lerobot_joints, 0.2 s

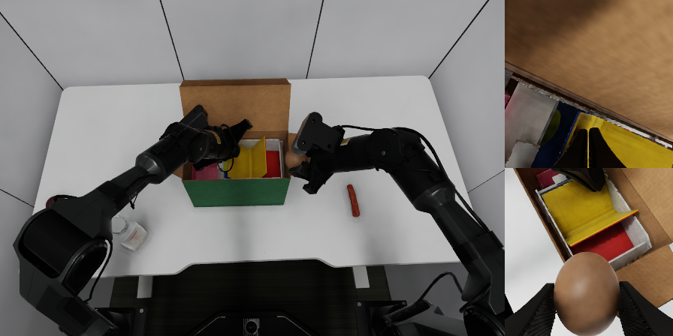R joints 20 83 -69 26 55 -52, 301 -104 263, 29 51 -81, 88 -47 2, 43. L joints -34 105 -78 -5 34 -61, 392 35 165, 41 -36 -84, 41 -75 52, 0. Camera 1 -1 880, 42 -1 -91, -1 -100 0
{"right_j1.pos": 20.5, "right_j2.pos": 83.2, "right_j3.pos": -68.8, "right_j4.pos": 26.1, "right_j5.pos": 55.1, "right_j6.pos": -51.5, "right_grip.pos": 43, "left_j1.pos": -34.5, "left_j2.pos": 105.3, "left_j3.pos": -78.0, "left_j4.pos": -5.0, "left_j5.pos": 33.8, "left_j6.pos": -61.3, "left_grip.pos": 0}

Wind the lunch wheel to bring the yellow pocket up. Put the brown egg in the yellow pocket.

{"right_j1.pos": 24.2, "right_j2.pos": 87.7, "right_j3.pos": -69.9, "right_j4.pos": 29.5, "right_j5.pos": 47.9, "right_j6.pos": -51.1, "right_grip.pos": 33, "left_j1.pos": -34.5, "left_j2.pos": 105.3, "left_j3.pos": -78.0, "left_j4.pos": -5.0, "left_j5.pos": 33.8, "left_j6.pos": -61.3, "left_grip.pos": 0}
